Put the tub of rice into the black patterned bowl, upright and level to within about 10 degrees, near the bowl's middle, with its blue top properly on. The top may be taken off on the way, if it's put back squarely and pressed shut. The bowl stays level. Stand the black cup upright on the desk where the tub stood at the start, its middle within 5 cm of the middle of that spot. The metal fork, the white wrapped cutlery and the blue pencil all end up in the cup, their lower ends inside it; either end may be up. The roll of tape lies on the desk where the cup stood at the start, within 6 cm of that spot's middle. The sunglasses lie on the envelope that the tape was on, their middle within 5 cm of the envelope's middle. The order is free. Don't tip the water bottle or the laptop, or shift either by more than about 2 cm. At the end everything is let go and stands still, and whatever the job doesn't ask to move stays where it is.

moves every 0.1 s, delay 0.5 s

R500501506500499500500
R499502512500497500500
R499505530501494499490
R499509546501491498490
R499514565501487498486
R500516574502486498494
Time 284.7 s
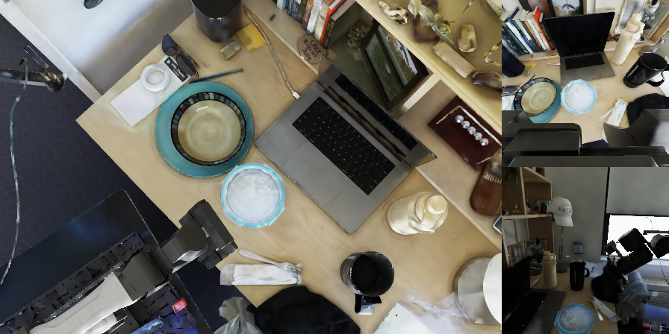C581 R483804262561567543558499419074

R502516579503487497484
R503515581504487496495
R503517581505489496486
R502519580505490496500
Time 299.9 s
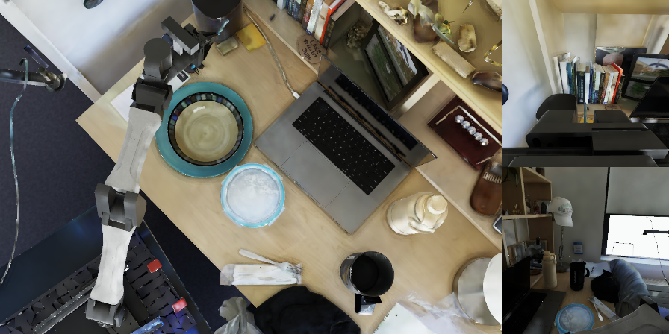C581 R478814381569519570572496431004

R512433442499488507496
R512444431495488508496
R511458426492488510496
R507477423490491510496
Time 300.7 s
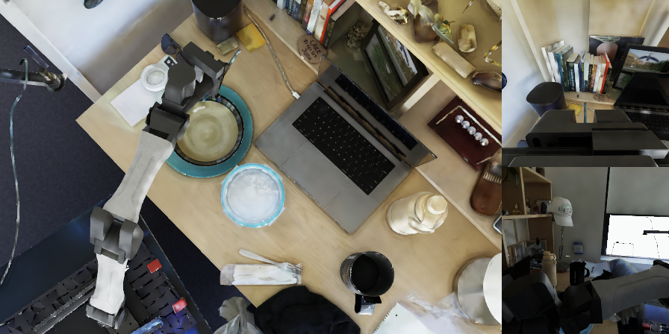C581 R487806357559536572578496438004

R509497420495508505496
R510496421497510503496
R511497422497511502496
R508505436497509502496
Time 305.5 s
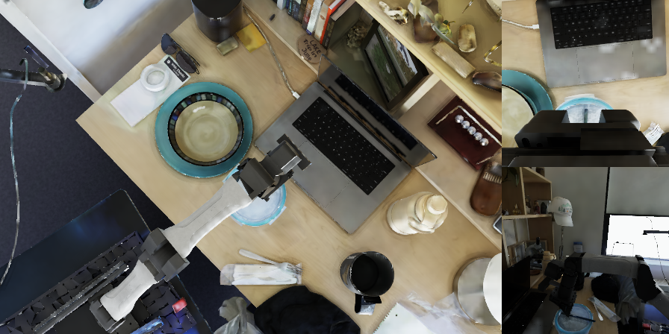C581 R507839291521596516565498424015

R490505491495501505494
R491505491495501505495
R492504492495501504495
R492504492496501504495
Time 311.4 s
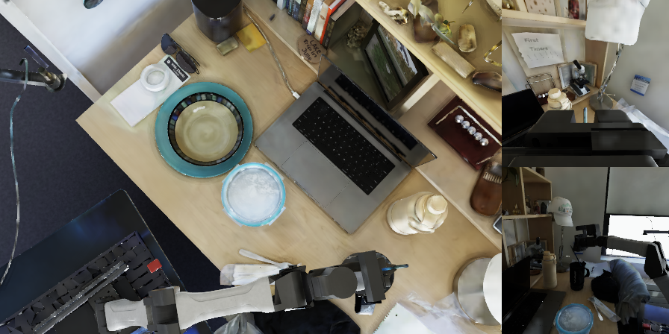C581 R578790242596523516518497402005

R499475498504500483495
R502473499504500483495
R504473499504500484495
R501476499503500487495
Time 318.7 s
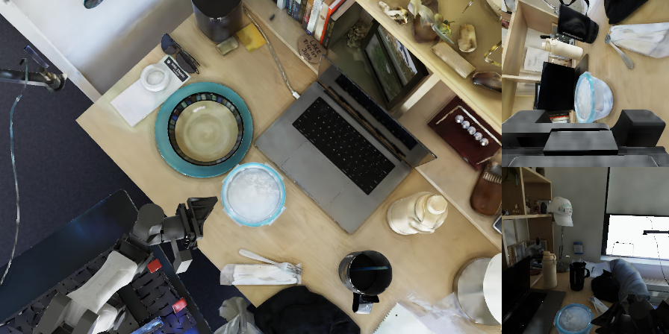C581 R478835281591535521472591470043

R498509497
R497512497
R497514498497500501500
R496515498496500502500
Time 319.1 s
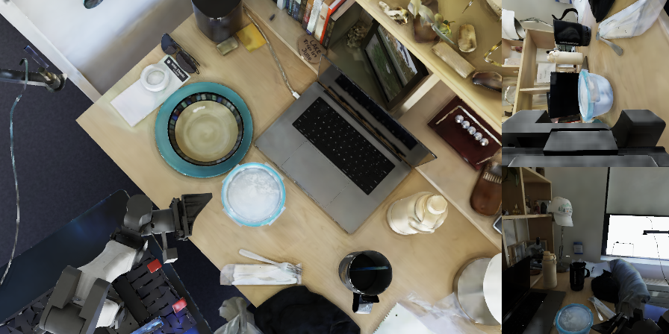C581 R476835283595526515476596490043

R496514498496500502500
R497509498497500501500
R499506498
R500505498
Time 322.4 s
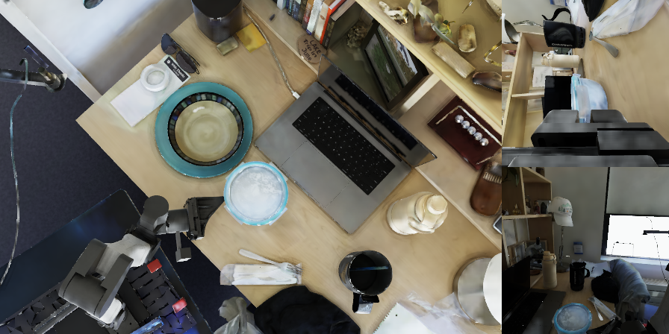C581 R484843283595527513474596490000

R512475500502502513500
R511479499501502514500
R510481498500502515500
R510482498500502515500
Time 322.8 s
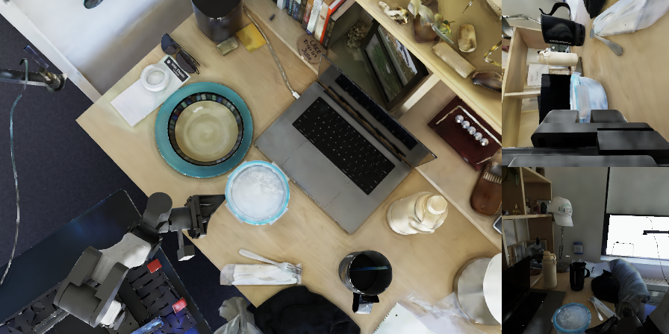C581 R485841284594532514469594487000

R511483497500502515500
R512483496500502515500
R512483496500502515500
R513484498500502515500
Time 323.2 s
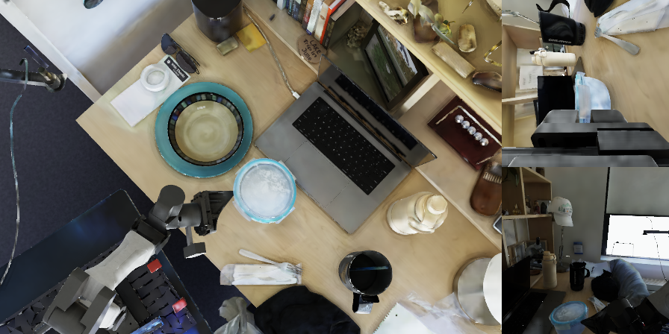C581 R490834286589543513458590487000

R511484501500502513500
R508490500499502513500
R498502494495501514500
R492508490493500514500
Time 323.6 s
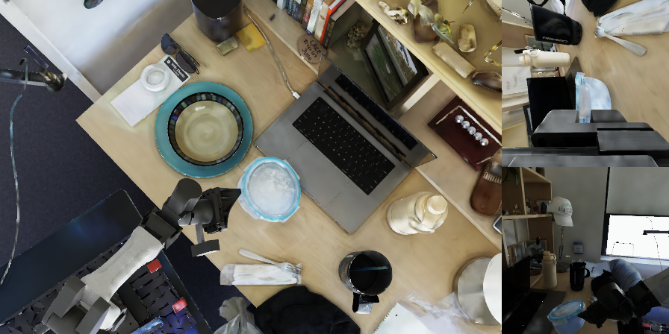C581 R495829286582557511445582486000

R489504490493500512500
R490497491494501509500
R491497492494501507500
R492501492495501507500
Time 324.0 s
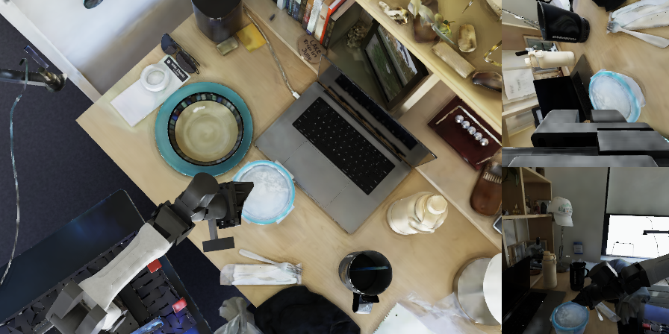C581 R503816289579560514440580492000

R492509491495501507500
R492514491495501506500
R493515492495502506500
R494514493496502505500
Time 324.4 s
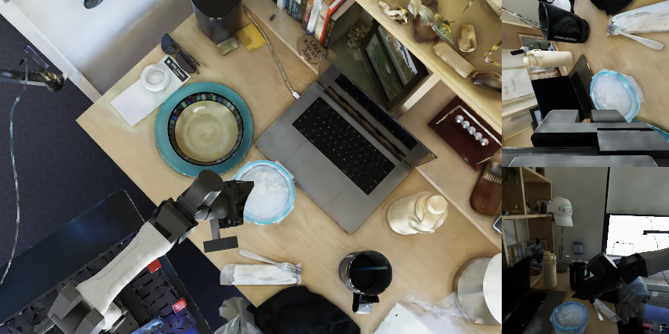C581 R503810288575565513436576490000

R494513493496502505500
R495512494497502504500
R496510495497501503500
R497508497498501502500
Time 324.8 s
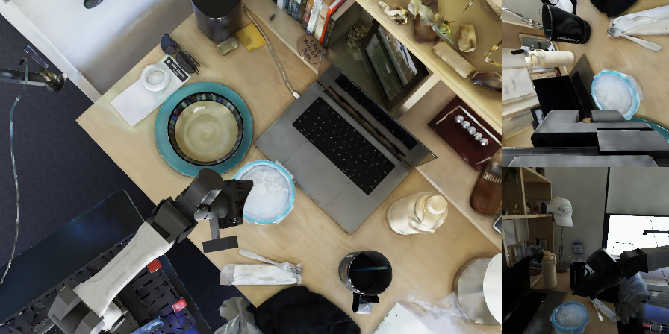C581 R502808288574566513435575489000

R498506498
R499505498
R500504498
R500503499
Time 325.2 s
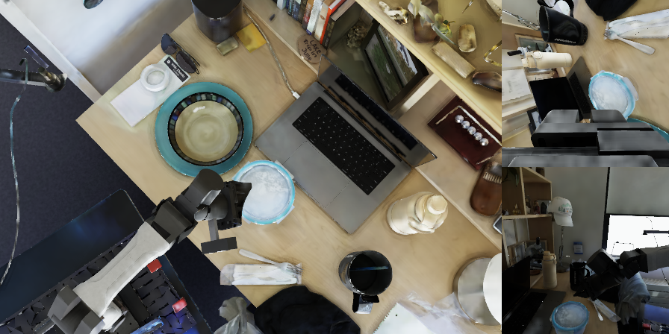C581 R501810287572568511433573488000

R500503499
R500503499
R500503499
R500502499
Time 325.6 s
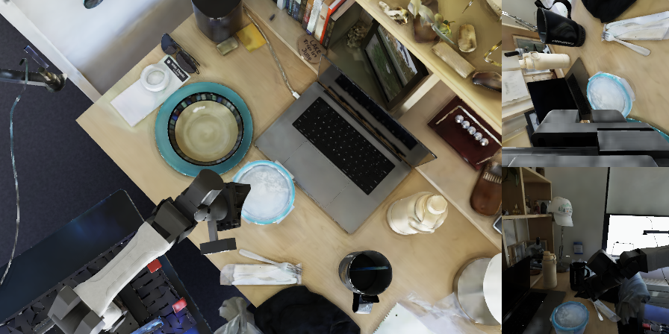C581 R501811286571569510432572488000

hold
hold
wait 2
R500500501500500498514
R498500501500499497506
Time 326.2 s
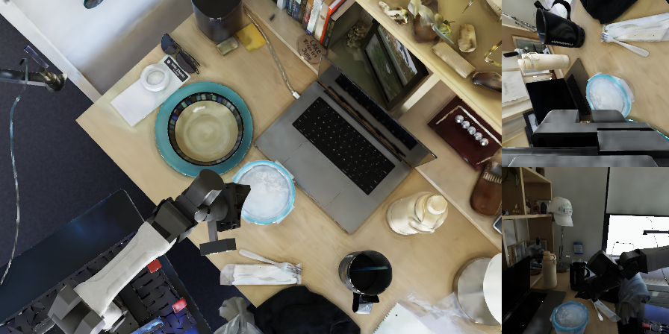C581 R501812286571570509431572488000

R496501500501499494509
R493498500502498490500
R488495501504497485518
R486488503506496480509
R486485503507496477513
R487485504508497476505
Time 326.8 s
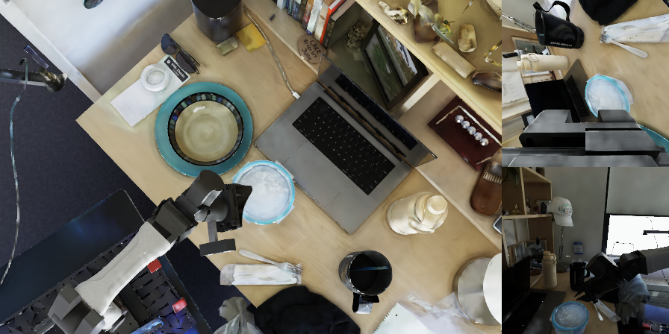C581 R501814285571570508432572487006

R486488503508498476510
R485490503509499476506
R484494503509500476512
R484496502510500476508
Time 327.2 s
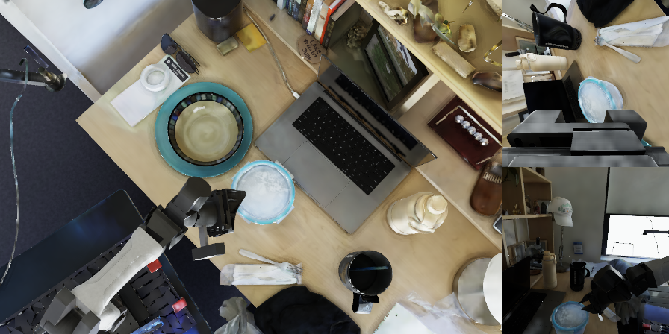C581 R495821283577564508438577485022

R490500503510500479505
R496505505510501482500
R502505507509501486500
R503501509509500488500
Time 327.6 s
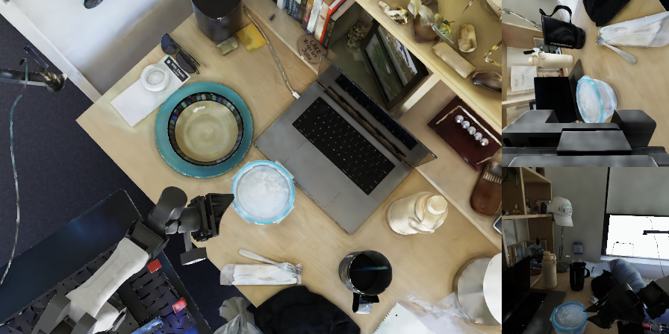C581 R488828281586549512453587484034

R504490509510500490500
R503485510509499491500
R502483509507499493500
R501486508505499495500
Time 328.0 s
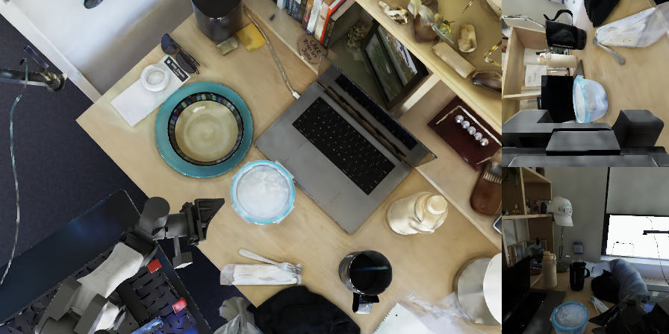C581 R483838280592536513466593485041

R500489506503499497500
R499493505
R499495505
R499495505
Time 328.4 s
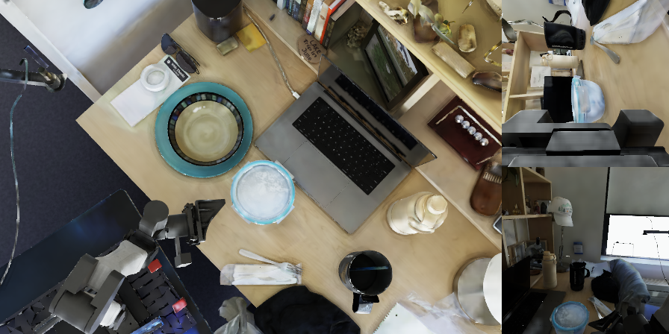C581 R483840280595529514472595489041

R499495504
R500496503
R500497502
R500497502
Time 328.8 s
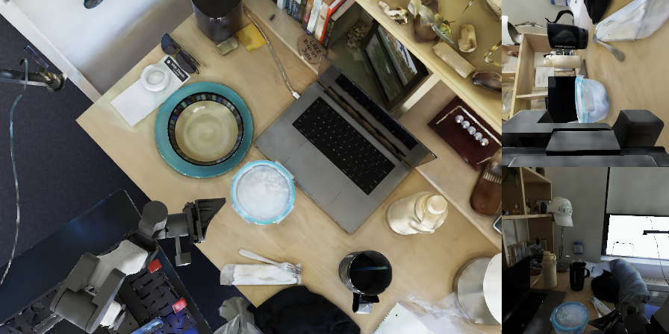C581 R484839281595527515474596492041

R500497502
R501497502
R501497501
R501497501
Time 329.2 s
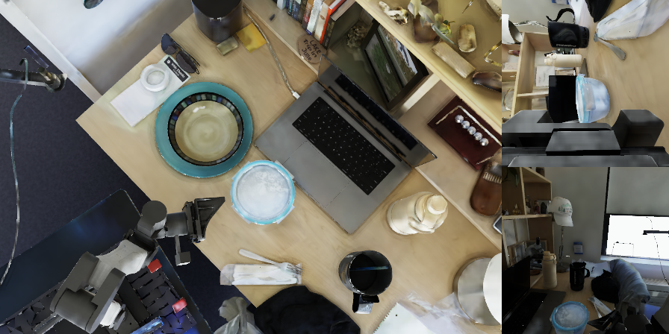C581 R483838281595526515475596492041

R501497501
R501497501
R501498501
R501498500
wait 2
R503501501500500501500
R507503502500500503500
R513507504499500505500
R517513505498499507500
R518518503497499508500
R516523503496498508500
R511525502496498507500
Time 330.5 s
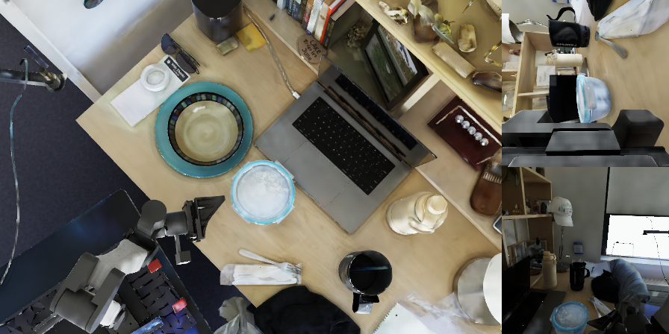C581 R484837282595525516476597492041

R509525501496498506500
R506524498495499506500
R503523496495500505500
R501522495495500505460
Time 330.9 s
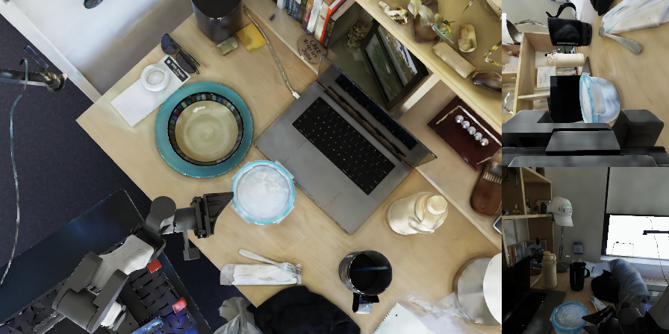C581 R489835284595526516474596495041

R501522494495500505460
R501517494496500504473
R502509495498501502494
R501512494497501503500
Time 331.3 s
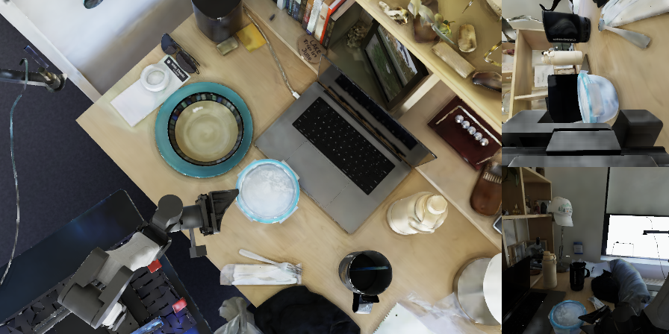C581 R492836286595527518473596495041

R501512495497501503500
R501512495497501503500
R501511495497501502500
R500511496497501502500
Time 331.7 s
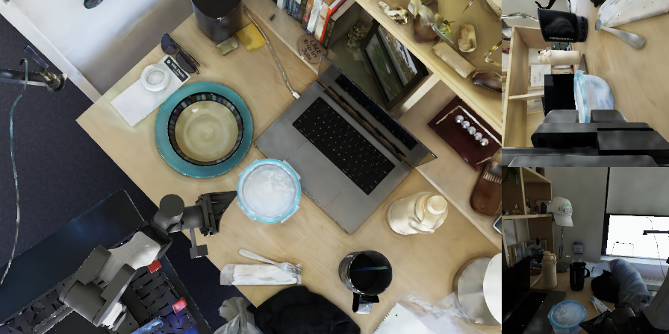C581 R492839286594530518471595493000

R499510496497501502500
R498510497497500502500
R498510496496500502500
R498510497496500502500
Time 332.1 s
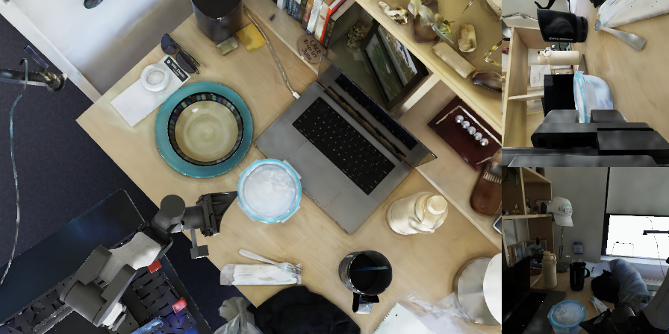C581 R492839286594530518471595493000

R498510497496500502500
R498510497496500502500
R498509497496500502500
R498509497496500502500
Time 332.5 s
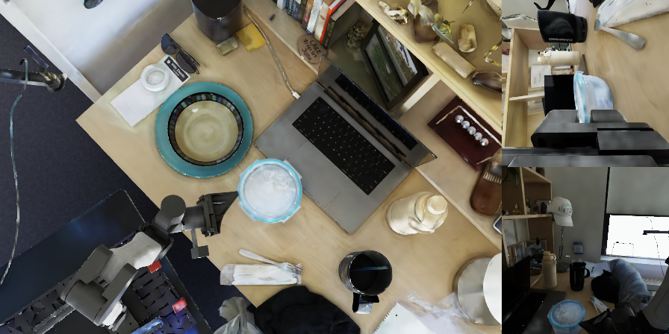C581 R493839286594530518471596495000

R498509496496500503500
R498509497496500503500
R498509497496500503500
R496508496496500502500
R495507496496500502500
R494506496496500502500
R492505496496500502500
R492505496496500502500
R493506495496500502500
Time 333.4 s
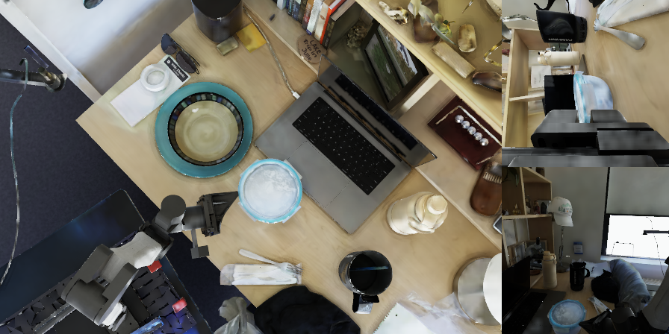C581 R493839286594530517471596495000

R493505496497500502540
R493505496497500502540
R493502497498500501540
R496492501502500498523
R499484504505500496506
R501482505506500496500
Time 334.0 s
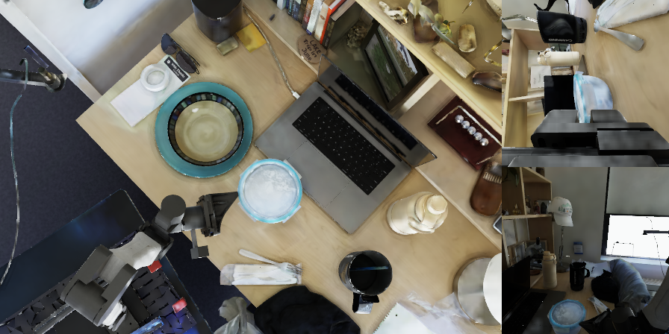C581 R493839285594531517470595494004

R502481506506499496500
R501482507506499496500
R501486507505499497500
R503491507504499497500
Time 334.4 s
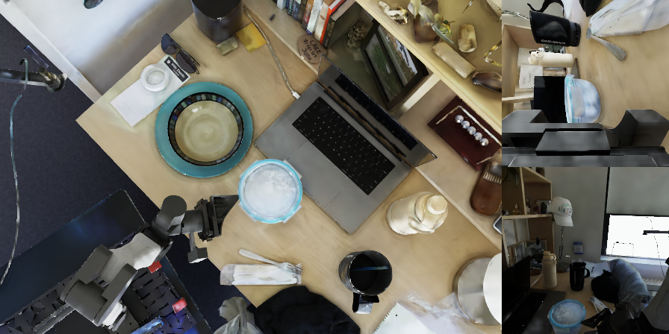C581 R491845283592537514465593486051

R506494506503499498500
R508496506
R510499506
R508500506
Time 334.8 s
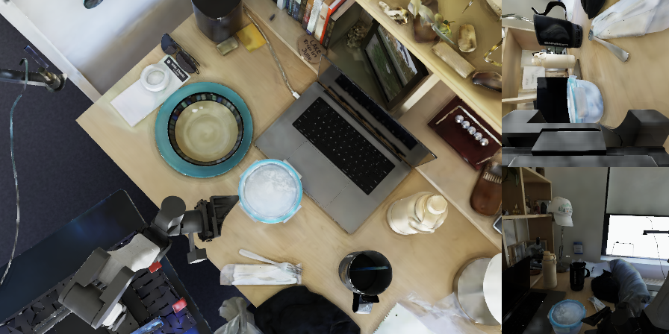C581 R491843282593535513467594488052

R507502506
R505504504
R505504504
R505504504
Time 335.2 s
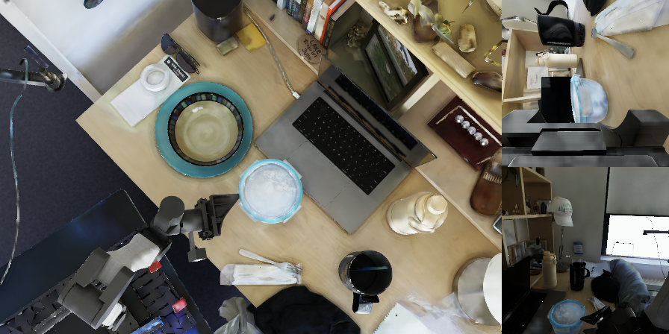C581 R492841283594532515469595491052

R505504504
R504504504
R502502503
hold
